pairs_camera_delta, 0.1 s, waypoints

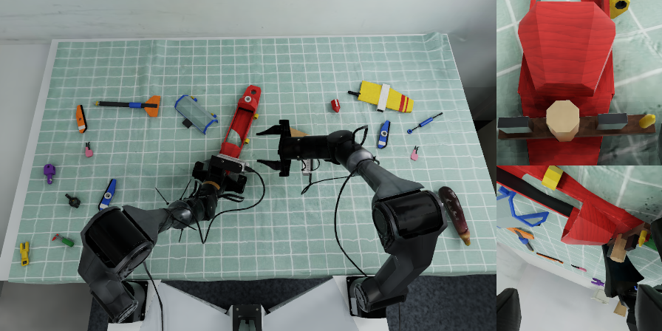R 37 -47 896, -80 -3 61, 1 100 6, 65. L -66 10 967, 22 -39 89, 95 30 -10, 96. Camera 928, 0 -36 -93

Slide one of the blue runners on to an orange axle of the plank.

R: position x=+5 y=-2 z=-1 rotation rx=+1.0 ry=+0.5 rz=-1.2 grip=-7 | L: position x=-1 y=+1 z=-3 rotation rx=-0.4 ry=+0.1 rz=-0.1 grip=+1
